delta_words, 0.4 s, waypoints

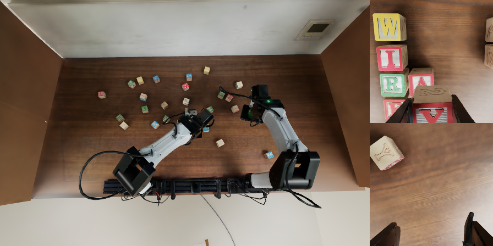R 317 832 292, 7 98 19, 97 -2 -24, 54. L 25 841 220, -2 97 23, 100 1 5, 29. Camera 933, 0 95 30, 100 0 0

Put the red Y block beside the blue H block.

R right 42 up 28 away 6 tipaway 2 cw 2 open 1 L right 49 up 3 away 6 tipaway 1 close 29
